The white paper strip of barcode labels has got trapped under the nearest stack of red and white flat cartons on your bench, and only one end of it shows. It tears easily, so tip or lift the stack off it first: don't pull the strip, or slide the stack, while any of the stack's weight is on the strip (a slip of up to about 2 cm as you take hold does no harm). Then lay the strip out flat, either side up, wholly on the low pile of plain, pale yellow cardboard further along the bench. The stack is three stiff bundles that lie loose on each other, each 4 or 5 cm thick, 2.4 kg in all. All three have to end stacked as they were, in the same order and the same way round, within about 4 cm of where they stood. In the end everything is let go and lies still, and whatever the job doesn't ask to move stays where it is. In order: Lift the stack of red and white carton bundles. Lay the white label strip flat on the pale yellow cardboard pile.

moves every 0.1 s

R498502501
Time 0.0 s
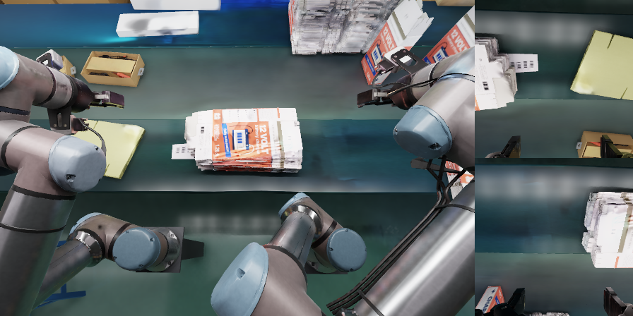C567 R595628343499589545400499500087 L409628343498589545400499499087

R492507505500498500500
R483515510500496500500
R470525515500493499500
R456535520500490499500
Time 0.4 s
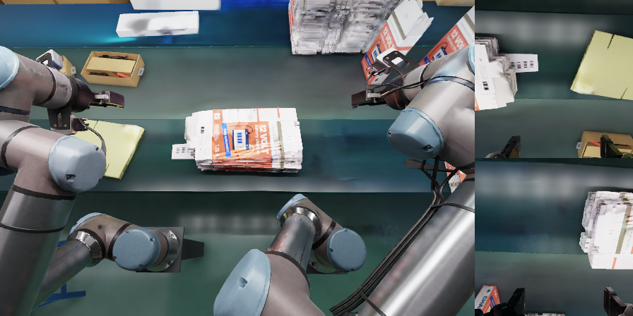C567 R591631345498590545400499497087 L409628343498589545400499499087

R440546522500487499500
R424555522500485499500
R408563518501483499500
R394570511501481499500
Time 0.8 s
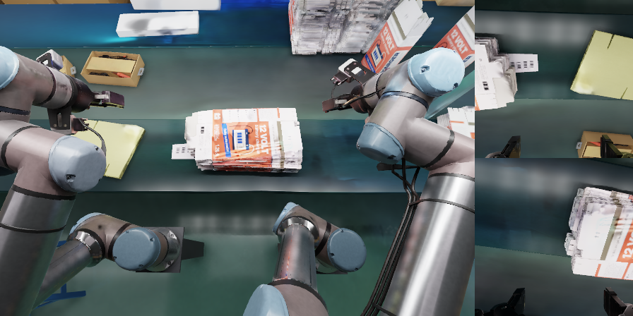C567 R575644350494590544401500485087 L409628343498589545400499499087

R414555505501485499500
R406558495502484499500
R398561483502483499500
R385568469503481500500
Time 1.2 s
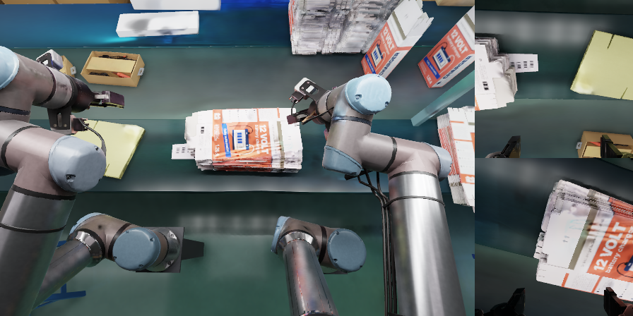C567 R551658350488589544404501471087 L409628343498589545400499499087

R408555471503484500500
R404557457503484501500
R405558444503483501500
R402561429504482502500
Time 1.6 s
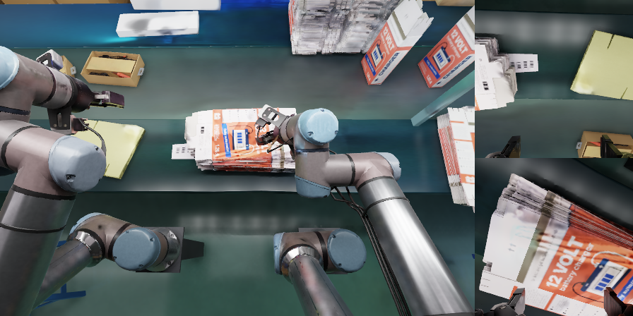C567 R527673341482588544409502458087 L409628343498589545400499499087

R423548440503485502500
R428547431503485502500
R436544425503485503500
R441543418503485503500
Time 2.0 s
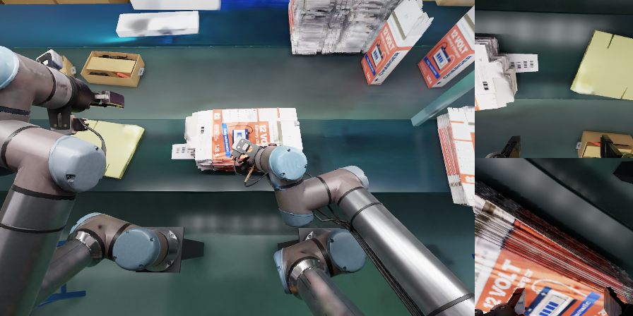C567 R508684325474586543416502447087 L409628343498589545400499499087

R448541416503486504500
R458536421502487504500
R469529432502489503500
R480521449501492503500
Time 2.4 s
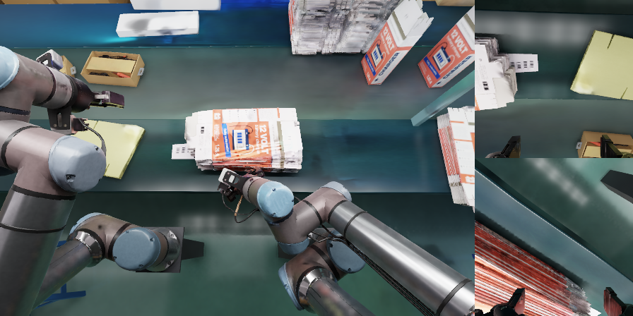C567 R497693306467585542422501438087 L409628343498589545400499499087

R488513467501495502500
R494507481
R497504490
R498502495
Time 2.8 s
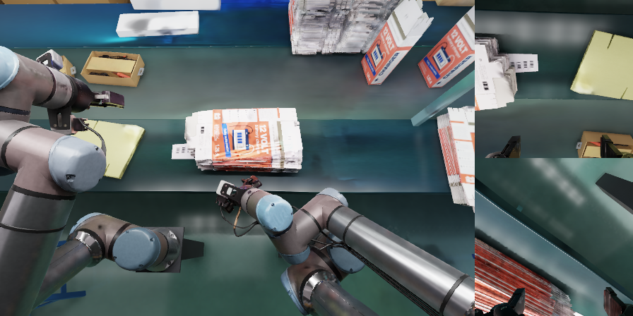C567 R495696300464584541424500435087 L409628343498589545400499499087

R499501498
hold
hold
hold
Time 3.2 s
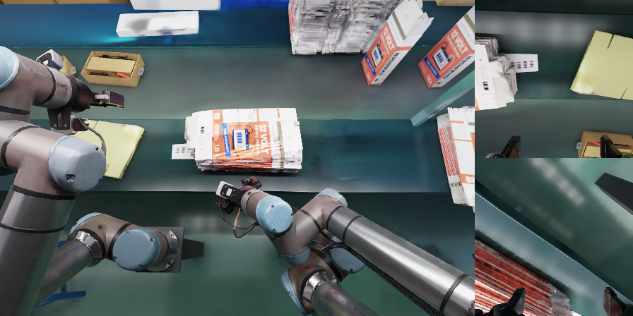C567 R495696300464584541424500435087 L409628343498589545400499499087

hold
R500500502
R500502506501502499500
R499505512502505499500
R499508520504508498500
R497511527506511498500
R496514533508514498500
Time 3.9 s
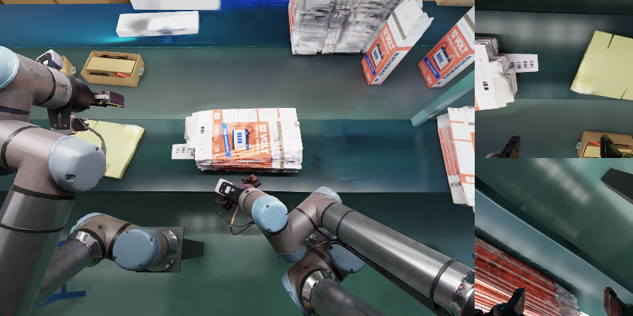C567 R495698304468583546420503439087 L409628343498589545400499499087

R496518537510517498500
R496521540512519499500
R496525540514521500500
R497527538516523502500
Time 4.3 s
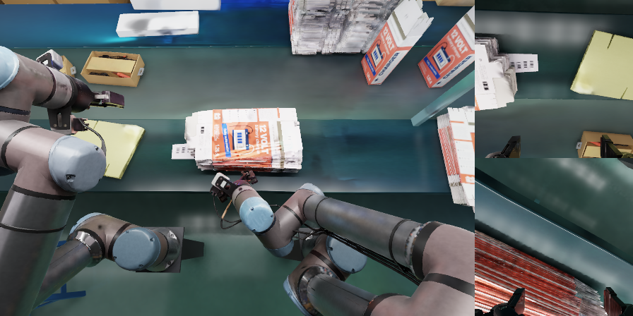C567 R494703313477579557412509453087 L409628343498589545400499499087

R499529534517524503500
R501530529518524505500
R505531523519524506500
R508531516519523508500
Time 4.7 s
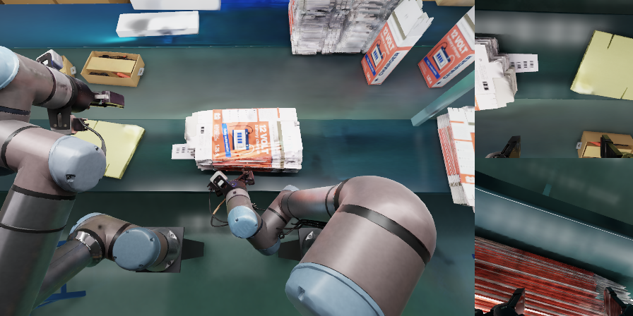C567 R494710320488569572404512473087 L409628343498589545400499499087

R512530509519522509500
R516528503519520510500
R518525499518518510500
R520522495516516509500
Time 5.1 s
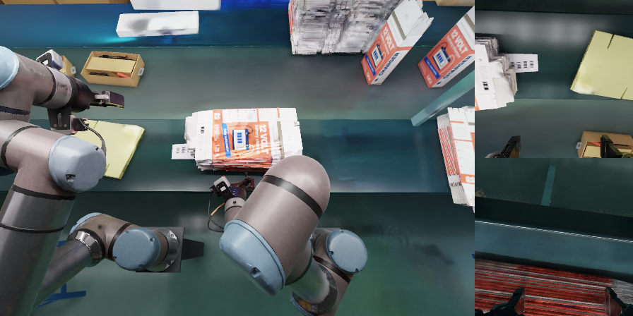C567 R497717322497556583401507491087 L409628343498589545400499499087

R519519494514514508500
R517515493512511507500
R513511494509508506500
R509507496506505504500
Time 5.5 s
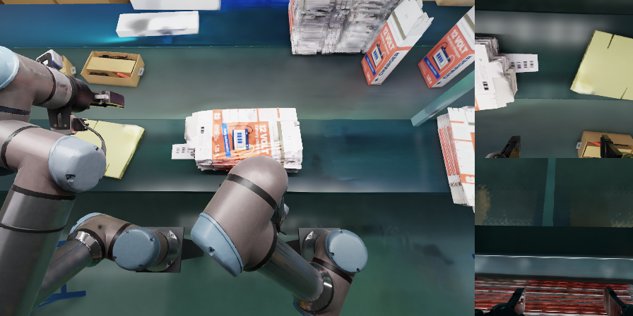C567 R502721320502547588400502502087 L409628343498589545400499499087

R505504498503503502500
R503502499
hold
hold
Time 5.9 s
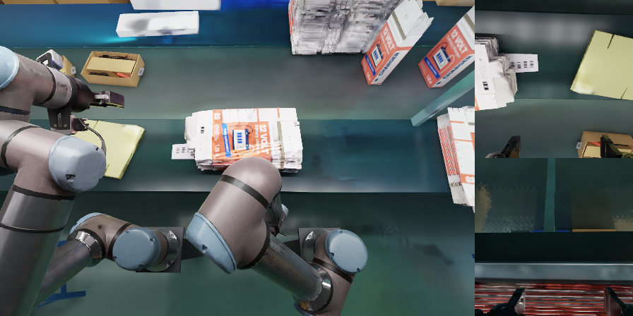C567 R503722320503546589400500504087 L409628343498589545400499499087

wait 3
R499500502
R499500502
R499500503
R500500504
R500500504
R500500505
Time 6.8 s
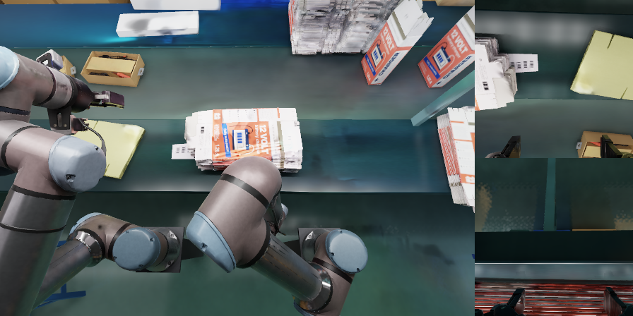C567 R503722320504545589400501504087 L409628343498589545400499499087

R500500505
R500501505
R500501503
R500501503
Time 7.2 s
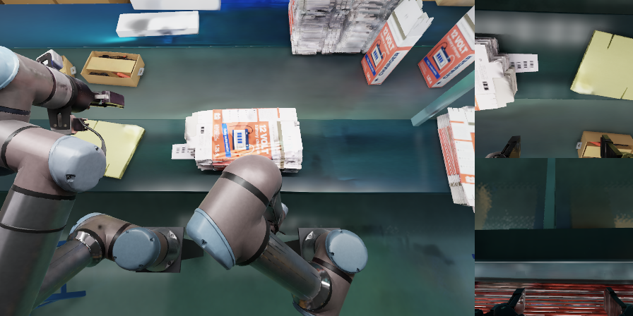C567 R502722322504545589400500504087 L409628343498589545400499499087

R500501503
R500501504
R500501504
R500501504
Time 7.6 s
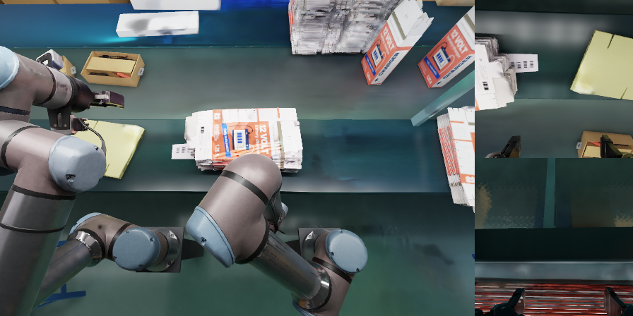C567 R502722322504545589400500504087 L409628343498589545400499499087

R500501504
R500501504
R500501504
R500500504
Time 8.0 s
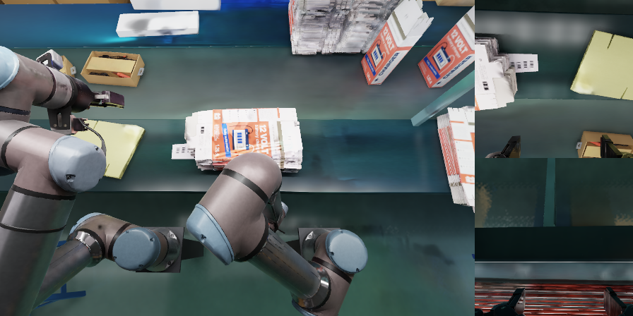C567 R502723323504545589400500504087 L409628343498589545400499499087

R500500504
R500500504
R500500504
R500501504
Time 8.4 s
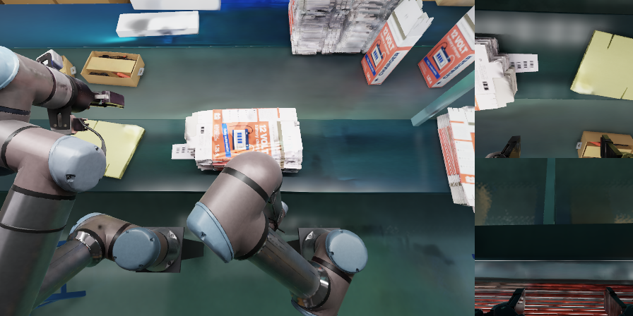C567 R502723324504545589400500504087 L409628343498589545400499499087

R501501504
R501501504
R500501504
R500500503
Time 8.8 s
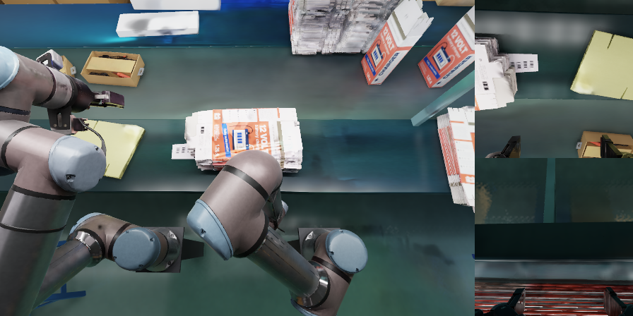C567 R503723325504545589400500504087 L409628343498589545400499499087

R500500503
R500500504
R500500504
R500501504
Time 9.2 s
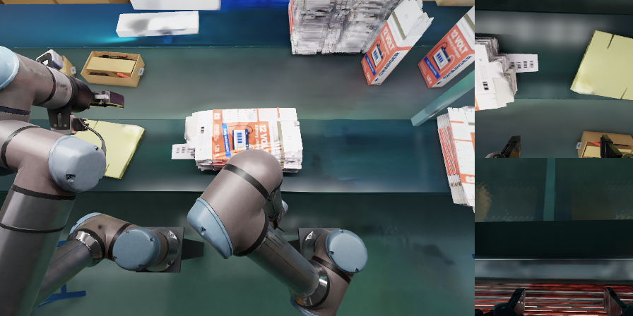C567 R503723326504545589400500504087 L409628343498589545400499499087

R500501504
R500501503
R500500503
R500500504
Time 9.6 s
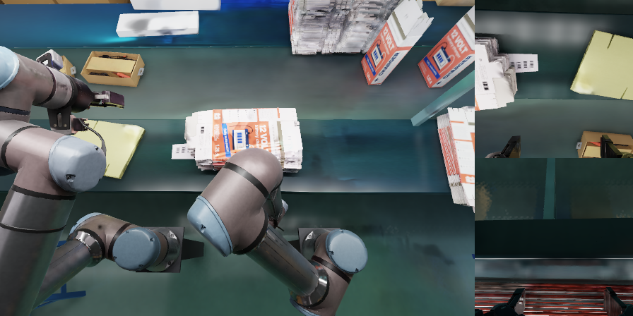C567 R502723327504545589400500504087 L409628343498589545400499499087

R500500503
R500500504
R500500504
R500500503
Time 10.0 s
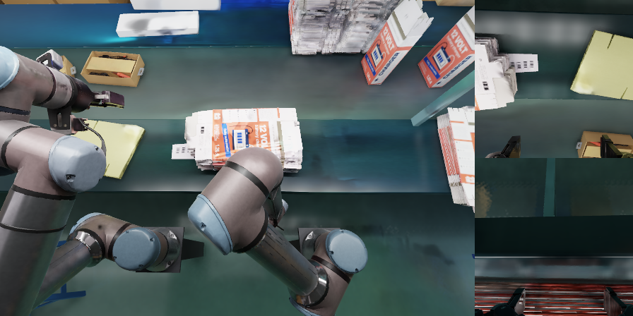C567 R502723327504545589400500504087 L409628343498589545400499499087

R500500503
R500500503
R500500503
R500500503
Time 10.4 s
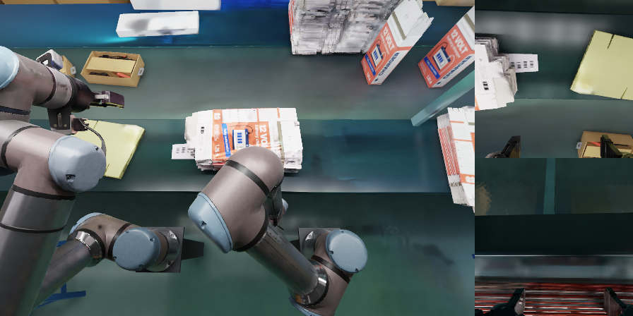C567 R502723328504545589400500504087 L409628343498589545400499499087

R500500504
R500500503
R500500503
R500500503
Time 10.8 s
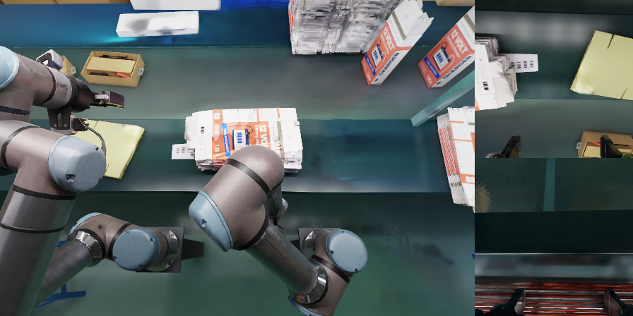C567 R502723329504545589400500504087 L409628343498589545400499499087

R500500503
R500500503
R500500503
R500500503
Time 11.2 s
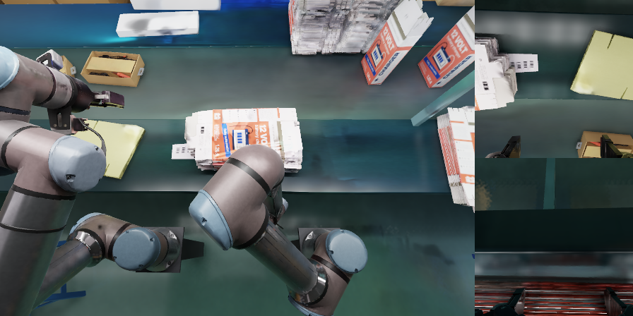C567 R502723330504546589400501504087 L409628343498589545400499499087

R500500500
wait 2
R500500498
R500500498
R500500499
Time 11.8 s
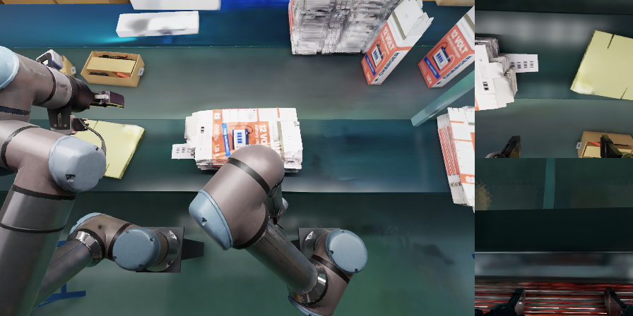C567 R502723330504545589400500504087 L409628343498589545400499499087

R500500501
R500499502
R500499502
R500497503
R500495503
R500493504
R500491504
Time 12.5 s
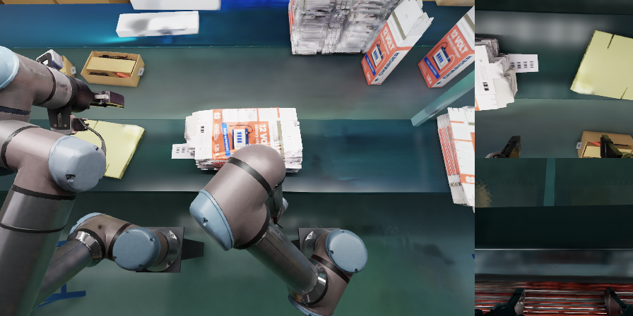C567 R502722330504546589400501504087 L409628343498589545400499499087

R500492503
R501493502
R501495502
R501496502
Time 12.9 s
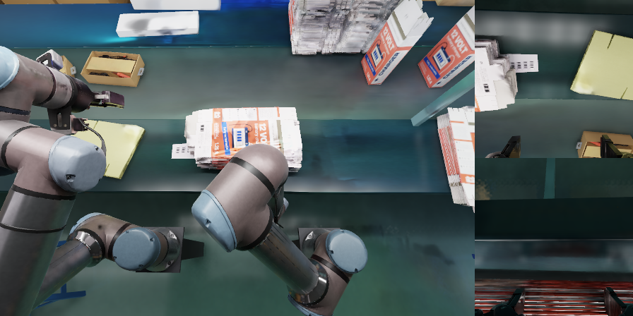C567 R502721330503546589400501503087 L409628343498589545400499499087

R501497502
R501498501
R501498501
R501498501
R501498501 L501501501
R501498501 L502505504499503500500
R501498501 L505512508498506501500
R501498501 L509521513496510502500
R501498501 L512530517495515502500
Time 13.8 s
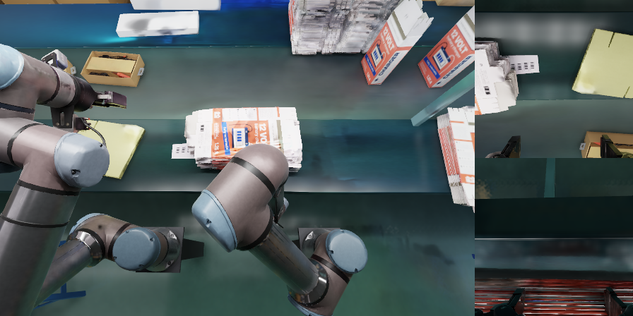C567 R502721330503546589400501503087 L410631344500590544400498503087

R501498501 L515539521493519503500
R501498501 L518548525492523502500
R500498501 L519556527491527502500
R500498501 L520564529491530501500
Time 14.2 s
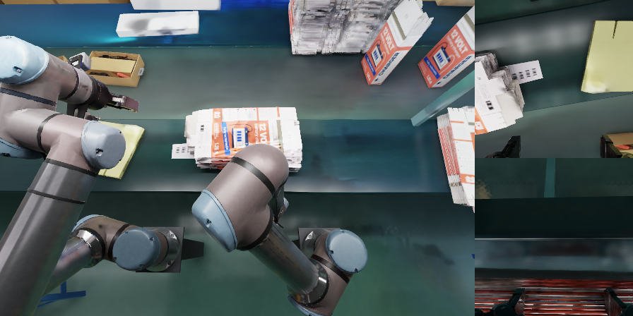C567 R502721330503546589400501503087 L415641350505593537402497521087

R500498501 L520571528491533501500
R501498501 L520577527492535500500
R501498501 L519582525493537498500
R501497501 L518586521494539497500
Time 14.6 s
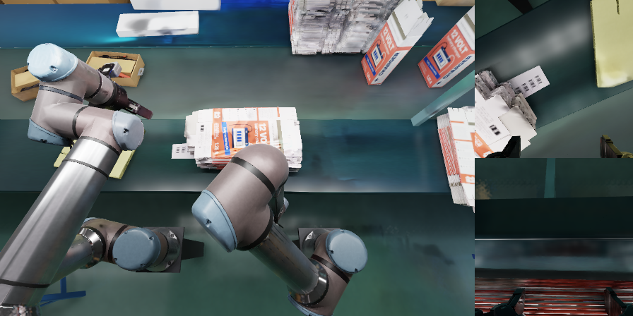C567 R502721330503546589400501503087 L420659357514595528413499548087

R500497501 L517589517495540495500
R500497501 L515590513497540494500
R500497501 L514589508498540492500
R501498501 L512588503500539491500
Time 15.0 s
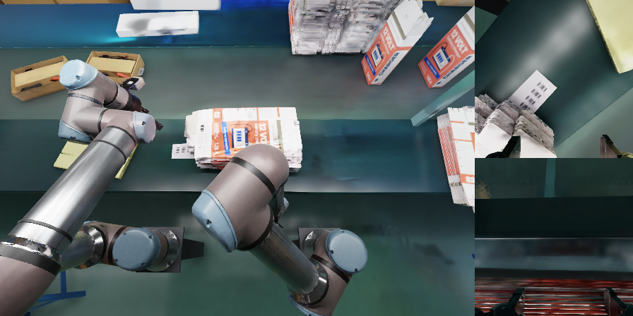C567 R502721330504546589400501503087 L424680361526595518433505575087

R501498501 L511585498502538489500
R501498501 L509581494503536489500
R501498501 L508576490505535488500
R501498501 L507570487506532488500
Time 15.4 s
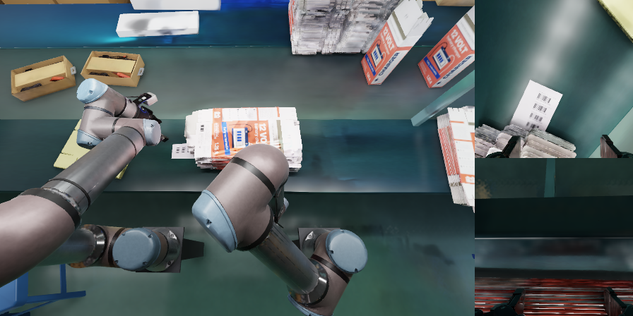C567 R502721330503546589400501503087 L426700360539592509460508591087

R501498501 L507564485507530488500
R500498501 L506557484508527488500
R500498501 L506550483508523489500
R500498501 L505543484507520490500
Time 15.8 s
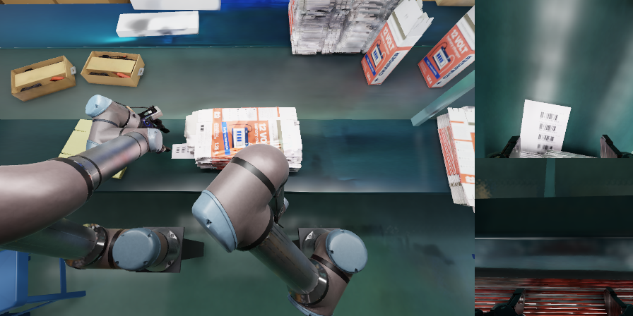C567 R502721330503546589400501503087 L428714356549587504483505598087

R501498501 L504535485507516491500
R501498501 L503527488505513492500
R501498501 L502519491504509494500
R500498501 L501512494503506496500
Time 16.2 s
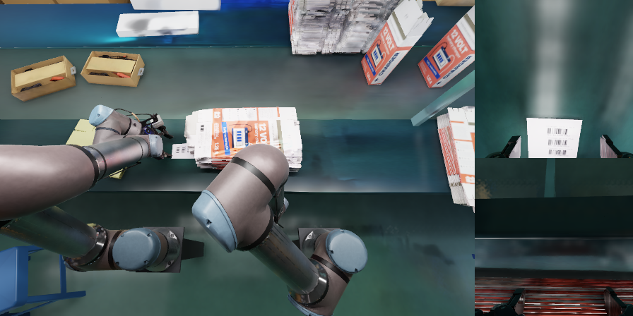C567 R502721330503546589400501503087 L429721353555583502495501600087

R500498501 L501507496502503498500
R500498501 L500504498
R501498501 L500502499
R501498501
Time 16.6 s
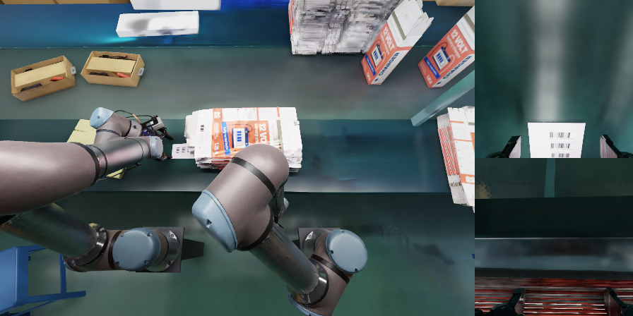C567 R502721330503546589400501503087 L429722353556583502497500600087

R501498501
R500498501
R500498501
R500498501
R501497502 L501501500500500500491
R501496503 L502502500500500500491
R501494503 L503503499500500500491
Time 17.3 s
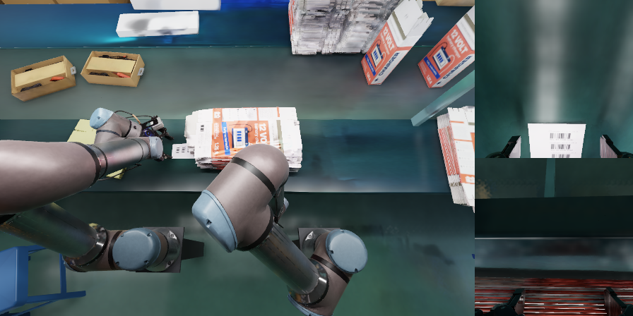C567 R502721330503546589400501503087 L429723352556583502497500600083

R501492504 L505504499
R501491504 L506504499
R501490504 L506504499
R501491503 L505504499
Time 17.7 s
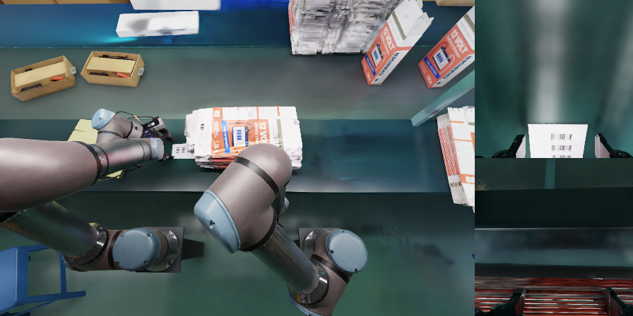C567 R502719331503546589400501503087 L430724352556583502497500600078

R501491503 L504504500
R501491503 L504504500
R501491503 L504503500
R501491503 L504503500
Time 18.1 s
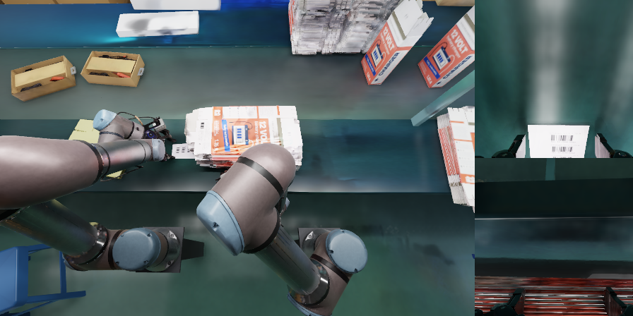C567 R502718331503546589400501503087 L430725352556583502497500600078

R501492503 L504503499
R501492503 L504503499
R500493503 L504502499
R501494503 L503502500
